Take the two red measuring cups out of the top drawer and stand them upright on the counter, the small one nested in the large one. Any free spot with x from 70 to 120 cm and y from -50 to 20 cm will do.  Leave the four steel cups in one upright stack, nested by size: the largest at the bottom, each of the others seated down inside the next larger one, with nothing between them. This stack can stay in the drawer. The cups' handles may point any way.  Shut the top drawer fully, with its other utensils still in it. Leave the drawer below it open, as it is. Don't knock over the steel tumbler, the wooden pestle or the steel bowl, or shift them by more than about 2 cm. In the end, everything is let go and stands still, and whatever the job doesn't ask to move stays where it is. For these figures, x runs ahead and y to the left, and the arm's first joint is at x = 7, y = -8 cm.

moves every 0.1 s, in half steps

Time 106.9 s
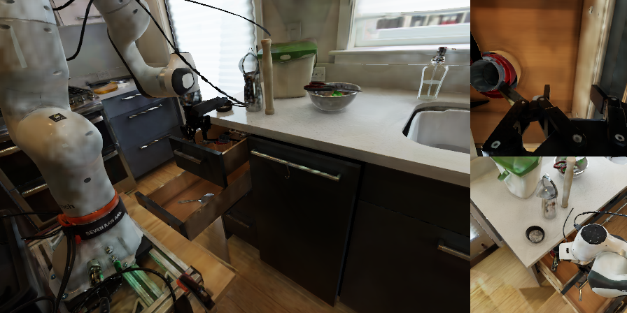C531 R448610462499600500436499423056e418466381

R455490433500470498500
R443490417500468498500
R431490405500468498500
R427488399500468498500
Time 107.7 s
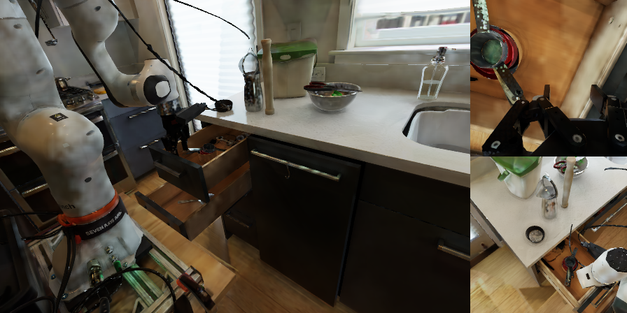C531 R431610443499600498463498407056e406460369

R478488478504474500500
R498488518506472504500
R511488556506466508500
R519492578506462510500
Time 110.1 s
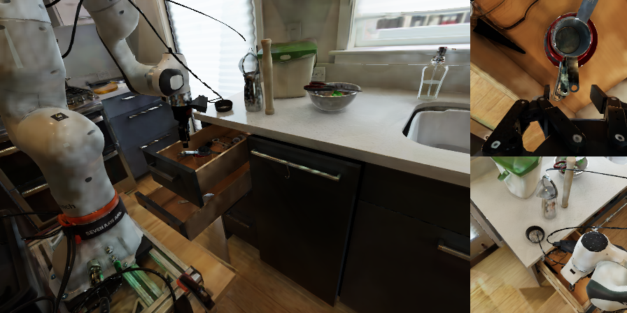C531 R434609462490599500506500400056e414465380

hold
hold
hold
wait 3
R500520494500500504500
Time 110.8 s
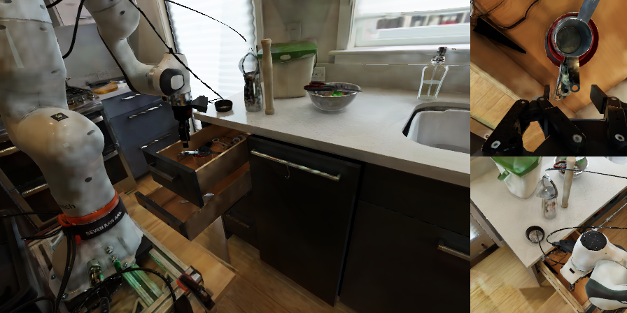C531 R434609463489599499506500400056e415465381

R502540490500500508500
R504552490500500506500
R506560494
R504552502
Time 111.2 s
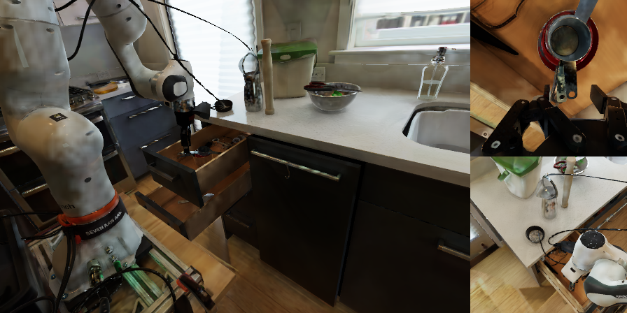C531 R434614460486599498506499400056e418466383

R502544506
R504528508
R506518510
R508508510504498496460
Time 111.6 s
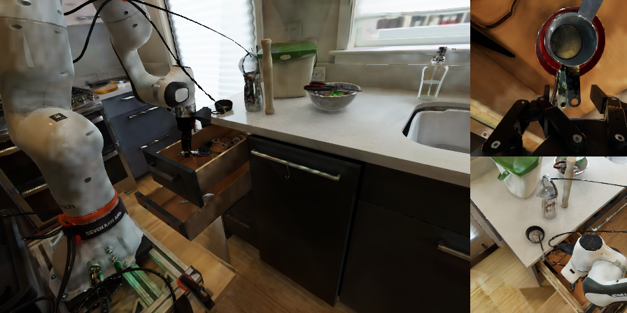C531 R434620460484599498506499400055e420469387

R508504508504498496460
R508504506504498496460
R508504506504498496460
R506504500502498496466
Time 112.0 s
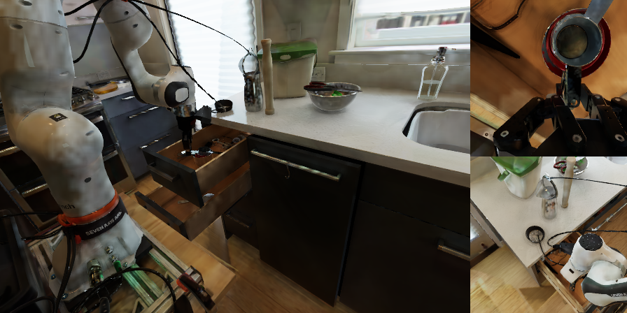C531 R434619462485599500506500400022e420469387

R504506496500498498475
R502508492498500498483
R502508492498500498483
R502508492498500498483
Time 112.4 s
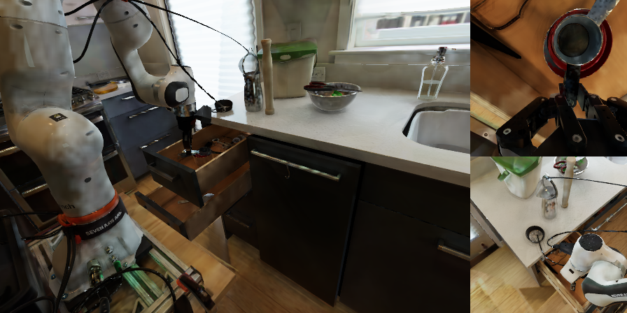C531 R434619462486599500507501400018e420469387

R502506492
R500506494
R500506494
R500506494
R500498494
R500490494
R500476494
R500462494
R500444494
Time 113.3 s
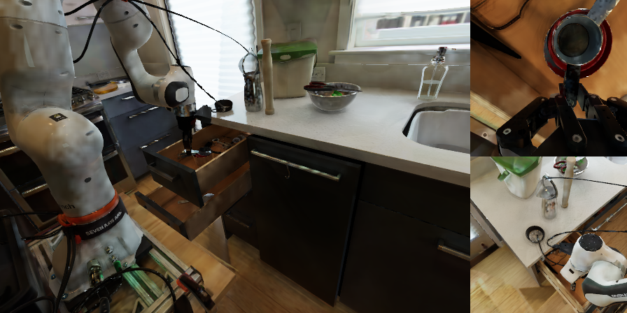C531 R435619462486599499508501400018e420468386

R500428492
R498416492
R496410494
R492428494
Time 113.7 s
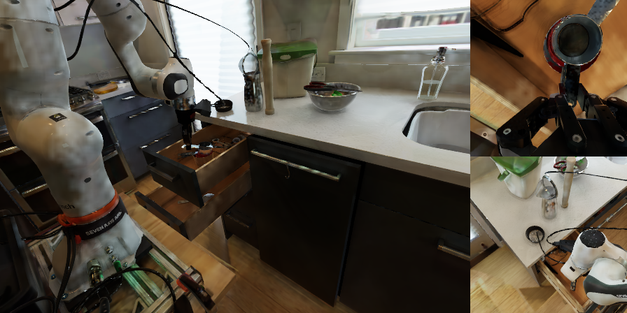C531 R436612462487599499508500400018e417466383

R490446494
R488462494
R488472494
R486474494500504504490
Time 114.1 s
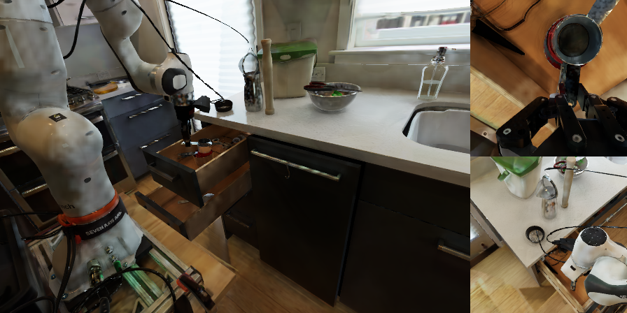C531 R436609462487599499508500400018e415465380

R490476494
R492480496
R496488494
R498496496
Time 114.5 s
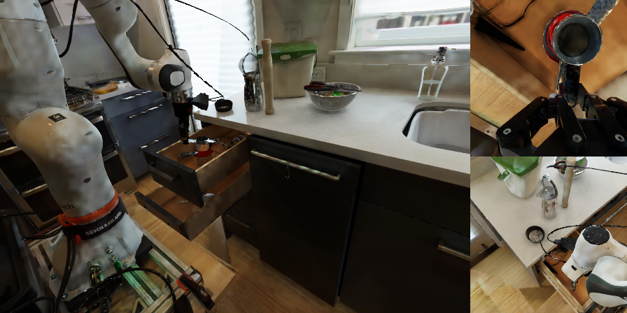C531 R434606461486599499506500400018e414464378

hold
R502506500
R502506502
R502504504
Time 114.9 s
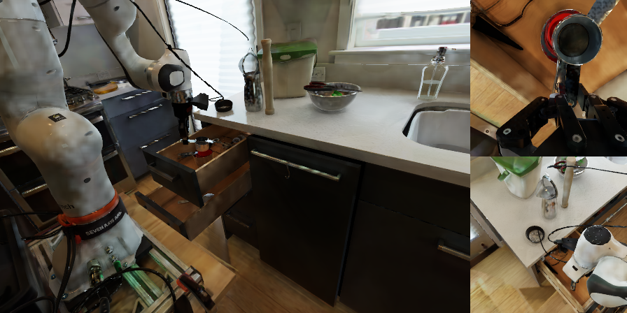C531 R434606461486599499507500400018e413463377

R502504504
R500504506
R500504506
R500504506
R500504506
R500504506
R502502506
R502502506
R502500506
R502500506
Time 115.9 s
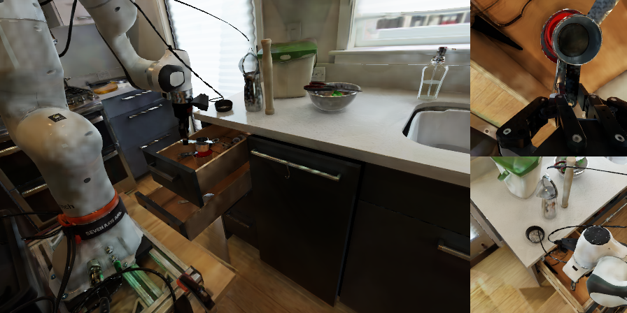C531 R434606461486599499507500400018e414464378

R502500506
R502500504
hold
hold
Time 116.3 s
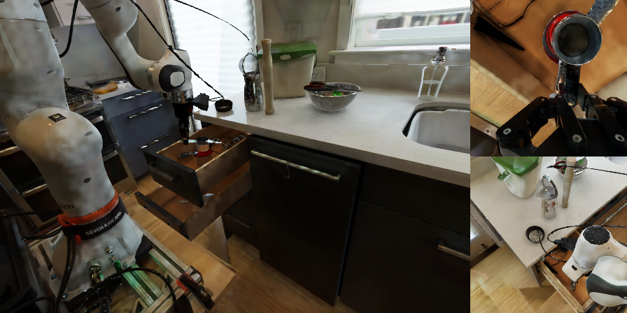C531 R435606461486599499507500400018e414464378

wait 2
R504476502500502498490
R508452504500502496490
R512414506500504492490
R514382502498508488490
R522362502496510486490
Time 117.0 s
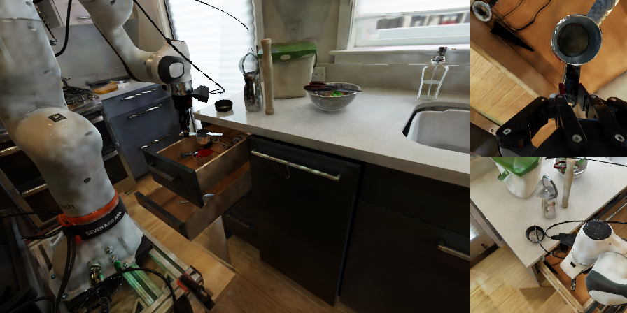C531 R436597465488599502506503400018e411462375

R530356502496510482490
R544382515494510482490
R558410523494510484490
R560442525492510488490
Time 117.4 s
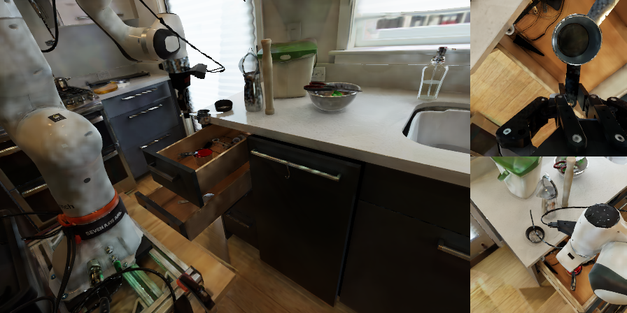C531 R440581469495600504504504400018e406460368

R568470535492510490490
R573488545492510492490
R571500549492508494490
R575506555490508494490
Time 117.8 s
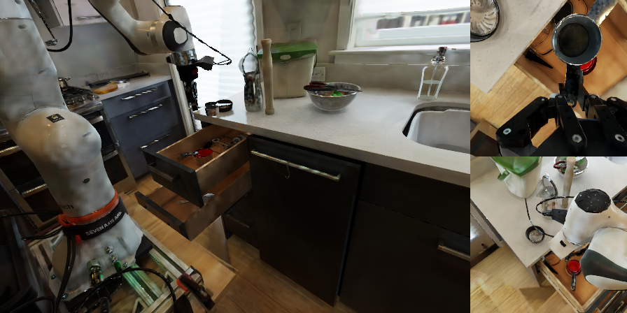C531 R450576477499600504501504400018e411462373

R579508559490508494490
R573508555490508494490
R575510559492508494490
R577510559492508492490
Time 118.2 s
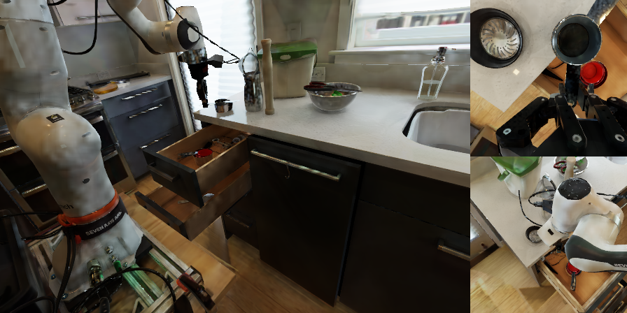C531 R460577486501600504499504400018e418466381

R565522549492508494490
R554532537492508494490
R536542518492506496490
R524546506492506496490
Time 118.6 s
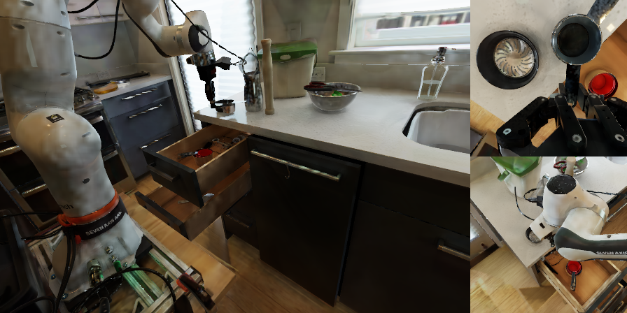C531 R466582492501600502498502400018e424470387

R516540500494506494490
R514532500496504494490
R514518500496504494490
R512510498496504494490
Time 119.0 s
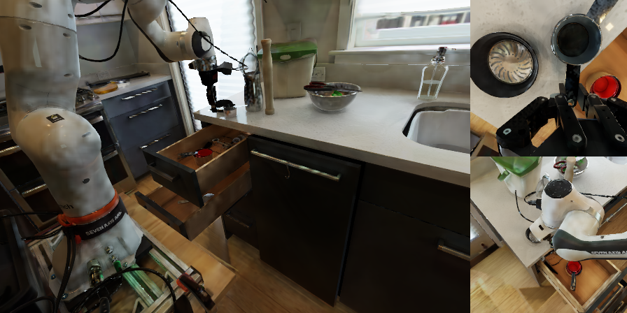C531 R466586492501600501498501400017e426472390

R512506498496504494518
R512506496496504494518
R510504496496504494518
R510502496496504494510
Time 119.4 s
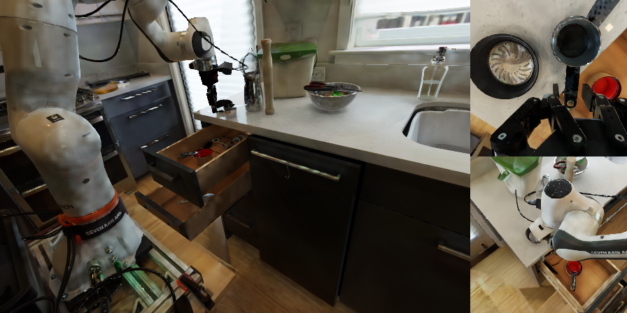C531 R467586492501600501497501400034e426472390

R506480494498504494500
R502460494
R478460474498502498500
R455464453496500500500
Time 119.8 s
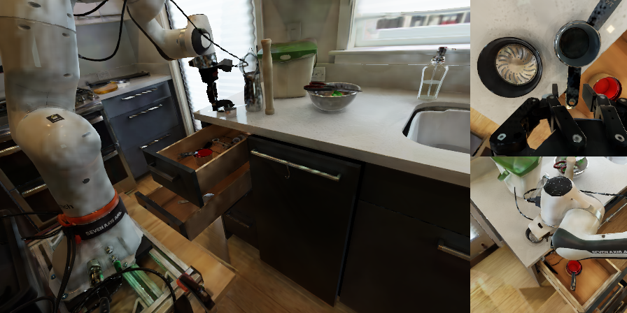C531 R467583493503600502497503400035e425471389

R429478431494500504500
R411490415494500508500
R413496411496500508500
R415506409496498508517
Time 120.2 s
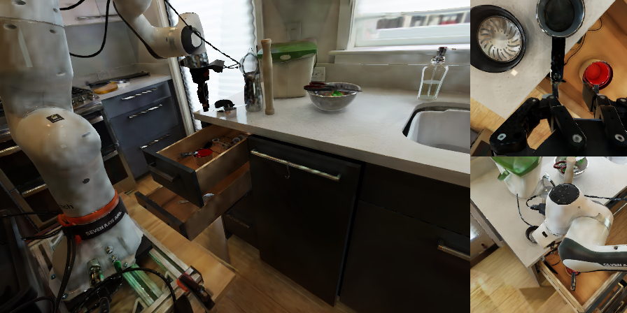C531 R457582487499600500498500400037e420467384

R417514411498496508517
R423520417500496508514
R427534421502496508505
R431544425502496508500
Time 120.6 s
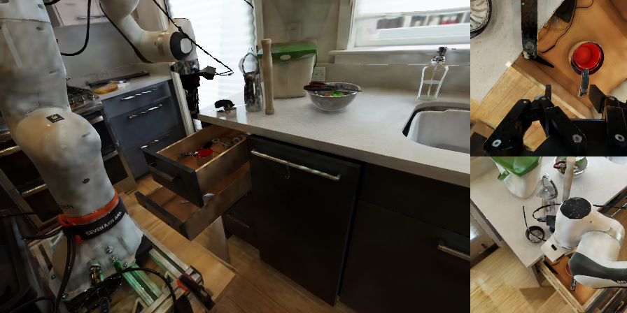C531 R446586478495600499500499400052e415464379

R439548429502498508500
R441556433502498508500
R443562437502498508500
R447560443502496508500
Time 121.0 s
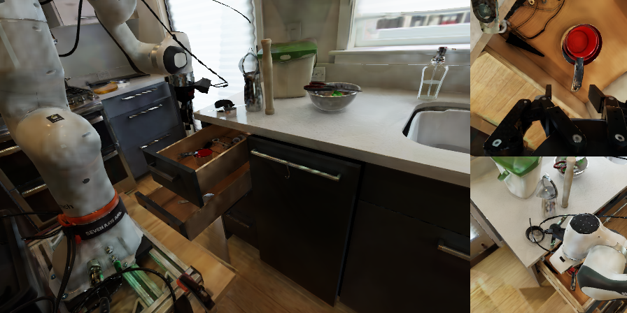C531 R438595471490599499501500400052e414464378

R449558447502496508500
R455552453502496506500
R461546459502498506500
R466540466500498506500
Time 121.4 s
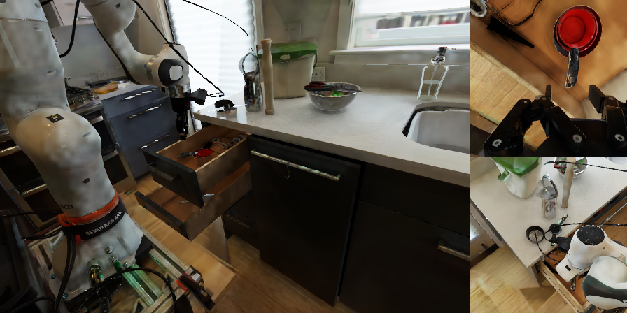C531 R432603466486599499502500400052e414464378

R470534472
R478524478
R480520482
R482518482502498504500
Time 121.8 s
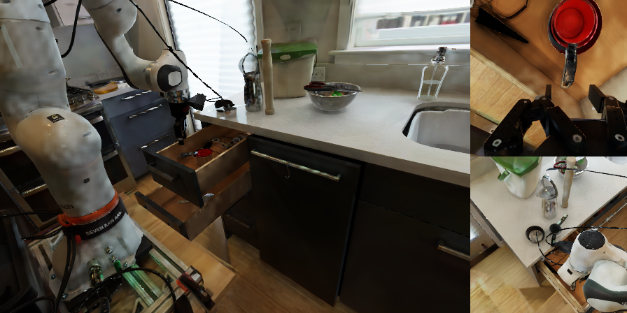C531 R430606464485599499502499400052e414464379

R480518482
R482518480
R482520480
R482518480502498504500
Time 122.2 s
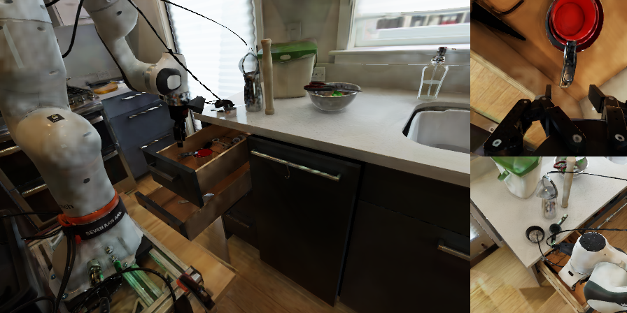C531 R428609463484599499503500400052e415465380

R484514484
R488508486
R492504488
R492504488
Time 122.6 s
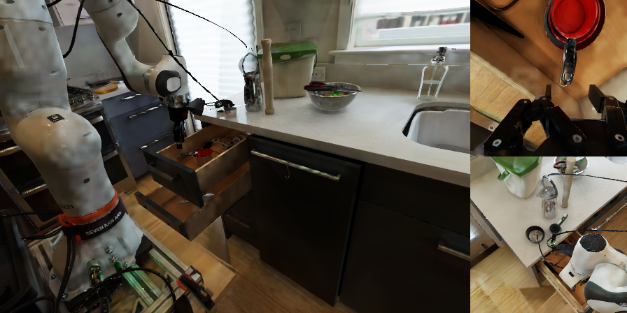C531 R427610463483599499503500400052e415465381

R492502488
R492502488
R494502488
R496500490
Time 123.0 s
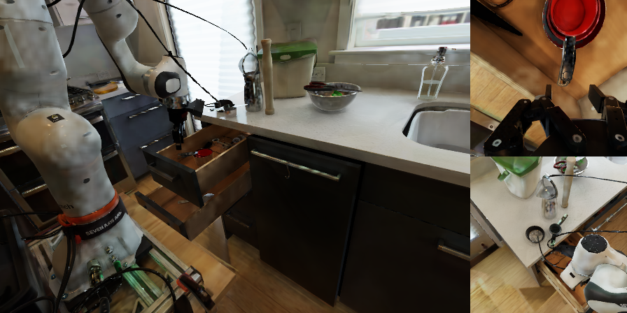C531 R427610462482598500503500400052e415465380

R500498492
R500494496
R502494498
R502494498
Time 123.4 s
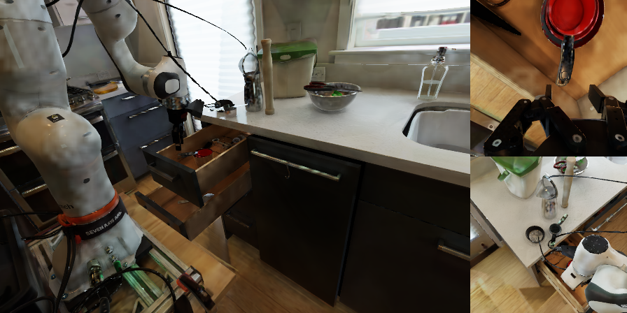C531 R426610461482598500504501400052e414465380

R502496498
hold
hold
hold
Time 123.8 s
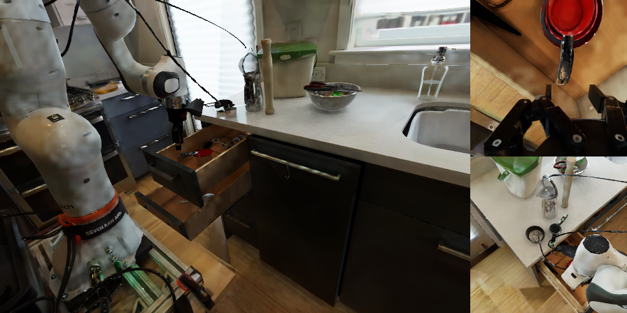C531 R427610461483598500504501400052e414464380

hold
R502514502498502500494
R504526504498504500494
R506538506498506500495
R508546508498508500500
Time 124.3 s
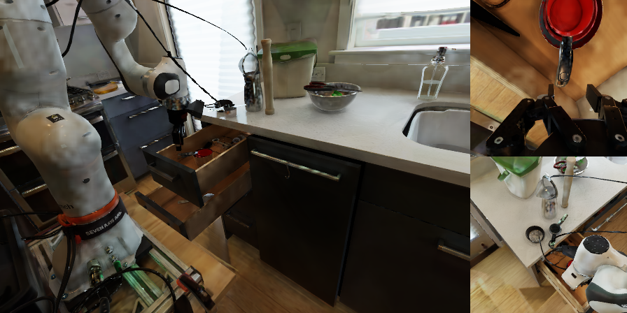C531 R427611461482598500503501400045e415465381

R506556508498506500500
R506562508
R506556508
R508550508
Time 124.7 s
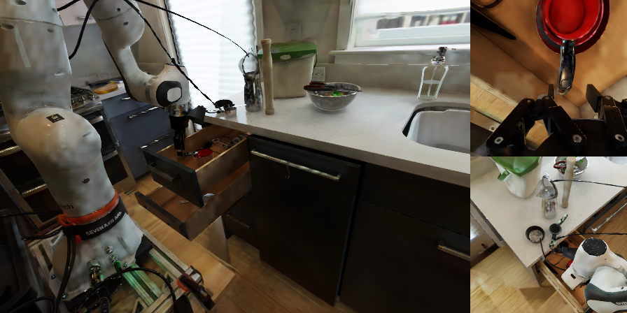C531 R426617461481598501501501400045e418467384

R508538508
R508528510
R508520512
R508516512
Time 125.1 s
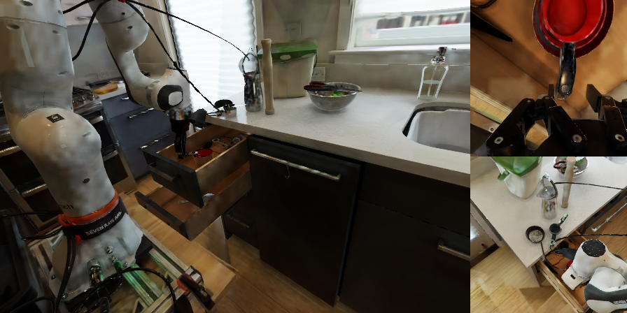C531 R426620460481598500501501400045e420468386

R508514512498502496460
R508514512498502496460
R508514512498502496460
R506514512498502498467
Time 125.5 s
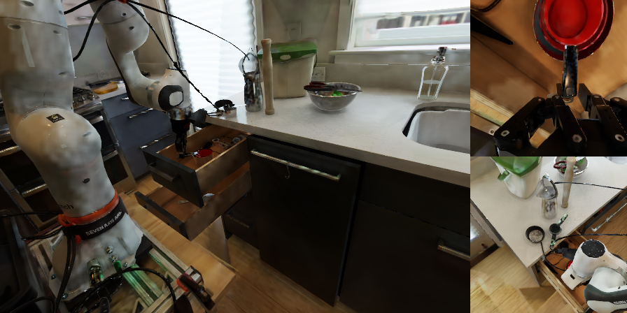C531 R427621460482598500501500400024e420469386

R502510510500502500477
R500508508500500500483
R500508502500500500483
R500506500500500500483
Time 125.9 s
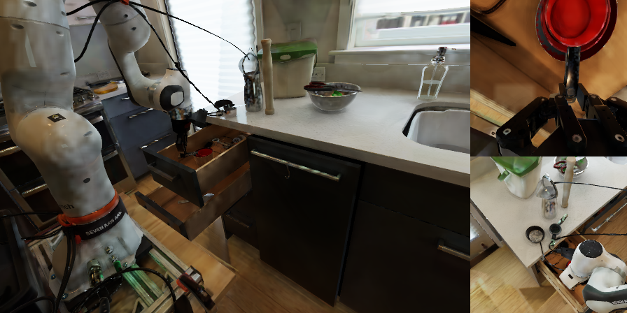C531 R428621462483599500500500400018e421469388

R498506498
R498506498
R498506498
R498506498
R498498498
R498490498
R498476498
R498462498
R498442498
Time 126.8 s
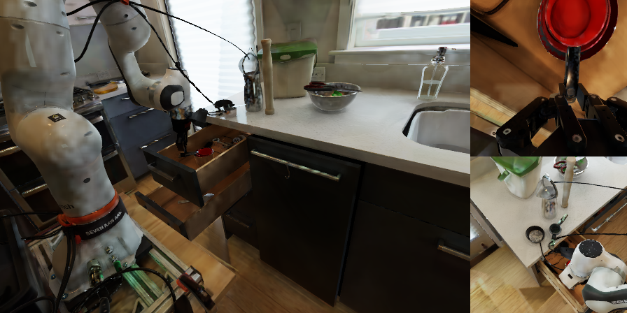C531 R428621463483599501500501400018e420469387

R498424494
R496410490
R494402488
R490420486
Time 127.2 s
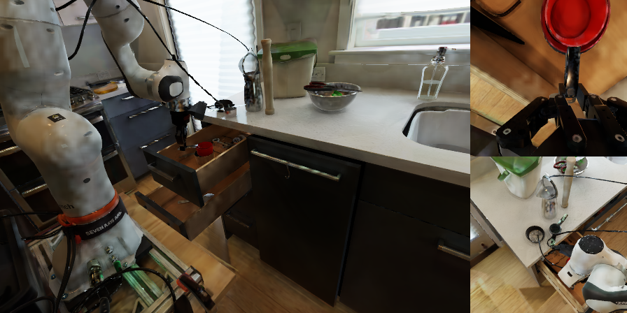C531 R429613464484599500500501400018e417466383

R490440484
R488462482
R488474480
R488480480
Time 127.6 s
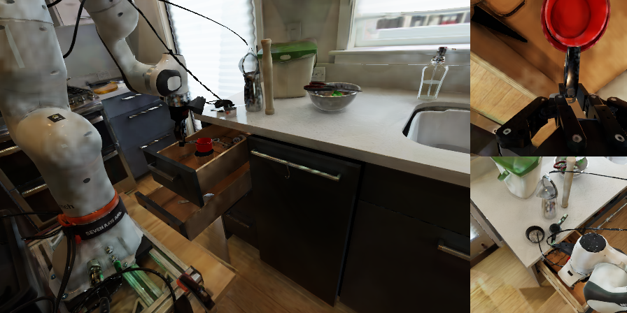C531 R429609464484599501500501400018e415465380

R488480480
R492480482
R496484486
R498488490
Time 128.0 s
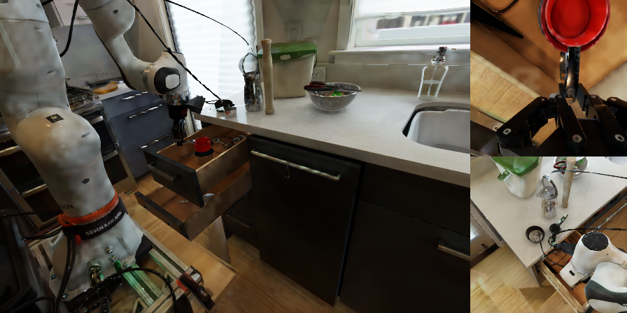C531 R428607462483599500499500400018e413464378

R500496494
hold
hold
R500504504
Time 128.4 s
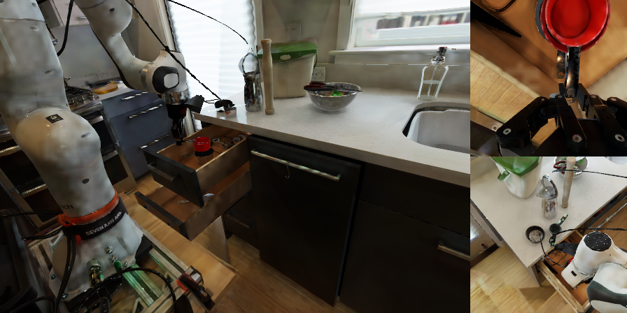C531 R427606461483599500500500400018e412463377

R500504504
R500502506
R500502506
R500502506
R500502506
R500502506
R500502506
R500502506
R500502506
R500502506
R500502504
R500502504
hold
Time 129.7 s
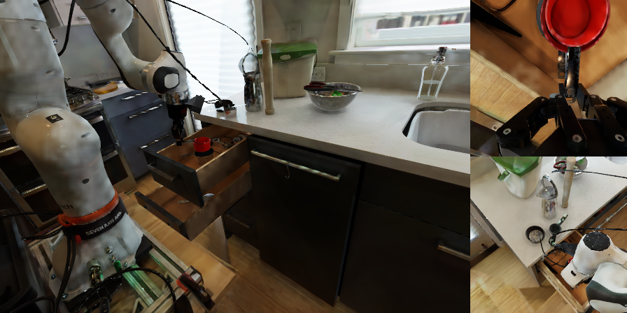C531 R427606462483599500500500400018e413463378

hold
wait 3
R514480494500504498490
R526460488500510496490
R548430481500516492490
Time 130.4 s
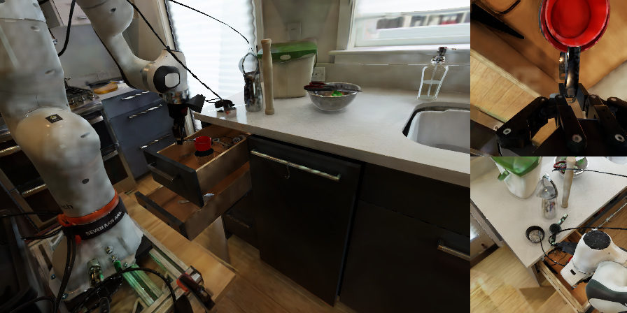C531 R429605462483599501499501400018e412463377

R564404469498524490490
R583394457496526490490
R593394451496526490490
R597416451494522492490
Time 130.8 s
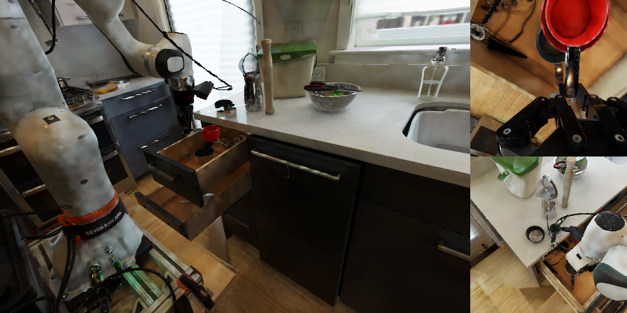C531 R441592460487599504488502401018e408460369

R597436453494518492490
R585456459494514494490
R585470461492512494490
R588474463492510494490
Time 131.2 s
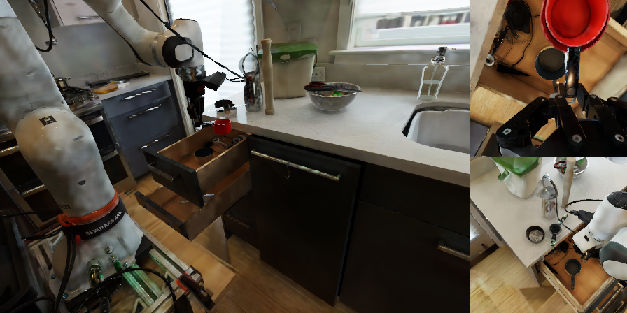C531 R454586456490599505480503402018e407460365

R584478465492508494490
R588478467492506496490
R592480469492506496490
R588484471492504498490
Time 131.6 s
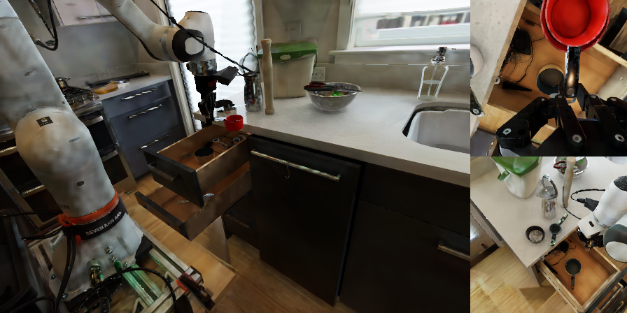C531 R466582453493600505475503403018e409460365

R592486473492504498490
R596488475492504498490
R590490477492502498490
R594492479492502498490
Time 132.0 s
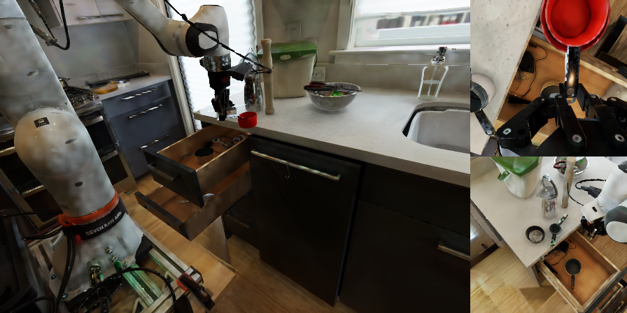C531 R479580450494600505472503404018e414461367

R598492481492502500490
R592494483492502500490
R596494485492502500490
R600496487492500500490
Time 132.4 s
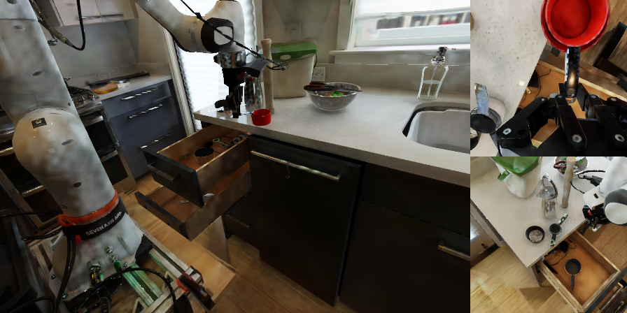C531 R492579449495600505470503405018e420462369

R594496489492500500490
R598498491494498500490
R600500493494498500490
R594502493492498500490
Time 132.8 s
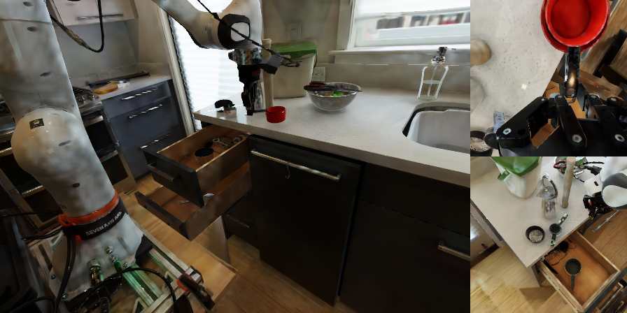C531 R506578450496600505469504405018e427465373

R598502495492498502490
R600504497492498502490
R596504497492498502490
R600506497492498500490
